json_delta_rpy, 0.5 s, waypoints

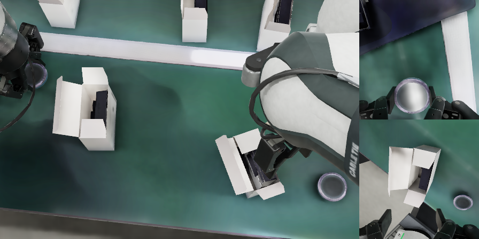R 269 -171 181, -36 6 -93, 57 -78 -27, 72. L 421 296 33, 4 -6 -100, 98 -21 5, 54. Camera 122 -24 852, 28 3 -96, 11 -99 0

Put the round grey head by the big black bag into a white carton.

{"right": {"position": {"x": 37.7, "y": 57.4, "z": 41.3}, "rotation": {"roll": 12.2, "pitch": -14.7, "yaw": 12.6}}, "left": {"position": {"x": -22.7, "y": -61.7, "z": 136.4}, "rotation": {"roll": -9.2, "pitch": -13.6, "yaw": -24.0}, "grip": 0.15}}
